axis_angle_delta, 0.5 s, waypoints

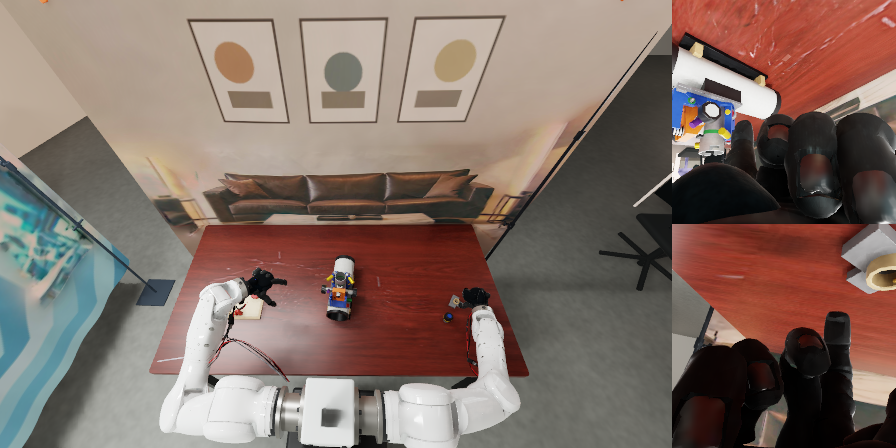R 489 -577 50, 18 30 -94, -85 53 0, 38, tips -58 -130 168, -30 -174 164, -30 -151 102, -14 -149 95, -2 -130 70. L 412 254 246, -14 -40 -91, 94 -34 0, 73, tips -57 113 204, -35 196 198, -1 133 118, 2 131 100, 14 126 83. Camera -71 -30 1282, 63 4 -77, 4 -100 -2

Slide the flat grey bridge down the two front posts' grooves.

right position: 0.2 -0.6 -0.6; rotation: -0.71 0.02 -0.70 0.6; gripper: 4.0; little: 0.0 0.0 0.0
left position: 0.0 0.0 0.0; rotation: 0.28 -0.69 0.66 0.3; gripper: 7.6; thumb: 0.1 0.0 0.0; index: 0.1 -0.1 0.0; ring: 0.0 0.0 0.0; little: 0.0 0.0 0.0
